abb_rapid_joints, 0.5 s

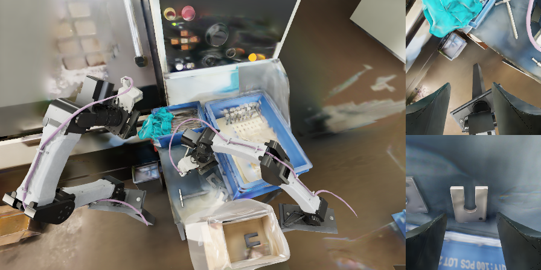R joints 67 143 124 -68 -8 -64, 195 41 119, -11 11 -99, 75 66 -1, 61. L joints -20 62 88 -81 7 10, 185 317 405, 49 -31 -82, -53 -85 0, 51. Camera -164 41 1043, 48 3 -88, 9 -100 2
T_ROB_R: MoveAbsJ [67.0,143.1,124.3,-67.6,-8.3,-63.8], vmax, fine, tool0;
T_ROB_R: g_MoveTo 61.5;
T_ROB_L: MoveAbsJ [-19.7,62.2,88.2,-81.1,7.3,10.3], vmax, fine, tool0;
T_ROB_L: g_MoveTo 50.5;

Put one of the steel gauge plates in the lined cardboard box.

T_ROB_R: MoveAbsJ [67.4,143.8,123.8,-66.9,-7.2,-63.6], vmax, fine, tool0;
T_ROB_R: g_MoveTo 61.9;
T_ROB_L: g_MoveTo 50.4;
